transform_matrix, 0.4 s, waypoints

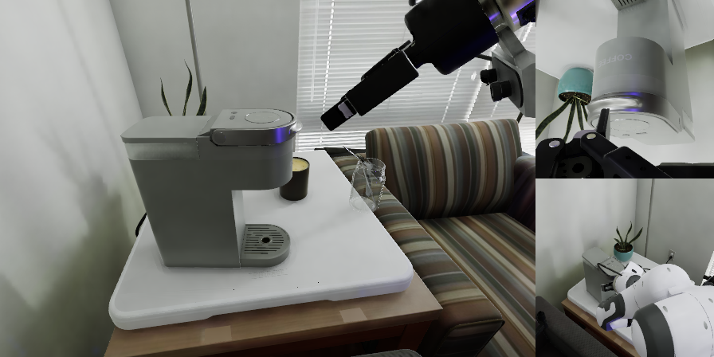R 511 195 335, 67 25 -69, -35 94 0, 88. Camera 315 481 442, 65 -55 -52, -66 -75 -3
matrix: -0.650 -0.352 0.674 0.511 -0.243 0.936 0.254 0.195 -0.720 0.002 -0.694 0.335; gripper: 0.088

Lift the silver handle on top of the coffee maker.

matrix: -0.649 -0.350 0.676 0.536 -0.243 0.937 0.252 0.199 -0.721 -0.001 -0.693 0.297
